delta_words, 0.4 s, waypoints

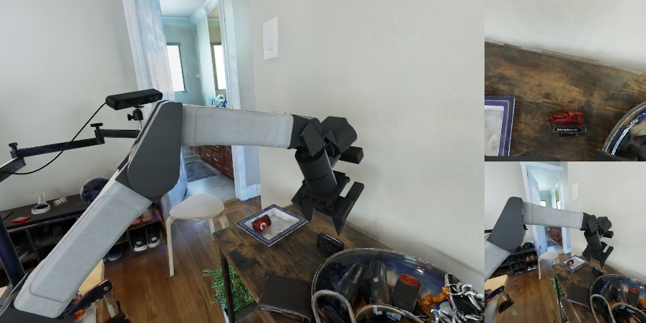R 162 321 470, 38 86 34, 64 1 -77, 74. Camera 410, -2 31 95, 100 8 0

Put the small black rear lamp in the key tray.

R right 18 down 49 away 12 tipnear 4 ccw 2 close 1
